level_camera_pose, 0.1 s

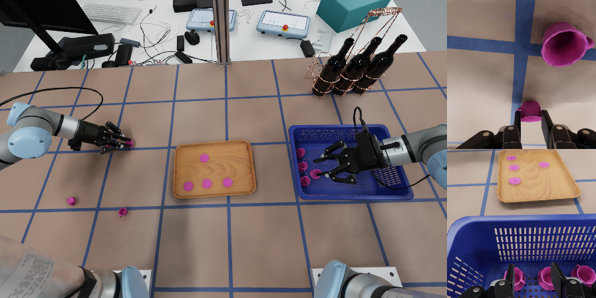R 288 605 196, -74 68 0, 1 0 100, 44. L -428 669 335, 62 78 7, -12 0 99, 26. Camera 697, -4 91 41, 100 5 0
R572651299426568500501500600044 L393667334562578507488500599026

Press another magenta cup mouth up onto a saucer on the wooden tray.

R570648299426568500501500600044 L392668334577563510487500599016
